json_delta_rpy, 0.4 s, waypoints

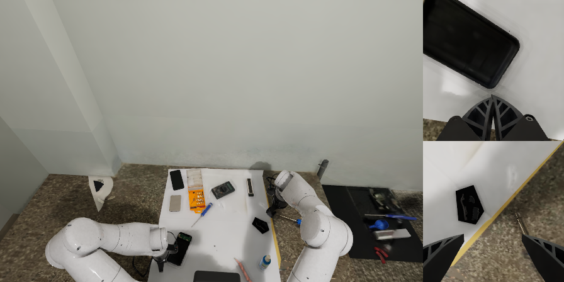R 475 -301 134, 1 0 -100, 71 -70 1, 79. L 239 247 29, 0 0 -100, -97 -26 0, 4. Camera -75 16 1179, 70 3 -71, 6 -100 2

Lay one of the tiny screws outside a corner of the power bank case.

{"right": {"position": {"x": 0.7, "y": -0.7, "z": 0.0}, "rotation": {"roll": 0.2, "pitch": 0.1, "yaw": 0.0}, "grip": 1.00}, "left": {"position": {"x": 0.8, "y": -0.7, "z": -14.2}, "rotation": {"roll": 0.6, "pitch": 0.0, "yaw": -0.7}, "grip": 0.02}}
